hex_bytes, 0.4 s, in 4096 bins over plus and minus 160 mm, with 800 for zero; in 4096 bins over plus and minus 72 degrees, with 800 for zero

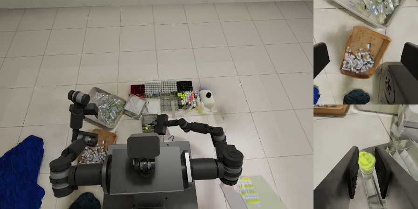R -52 1360 503, -77 62 13, 18 2 98, 17. L -465 1157 497, 1 100 0, 100 -1 5, 86. Camera 1480, 0 89 46, 100 0 0

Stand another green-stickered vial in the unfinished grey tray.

73E7FB88C800800800DBE800800800800800800000
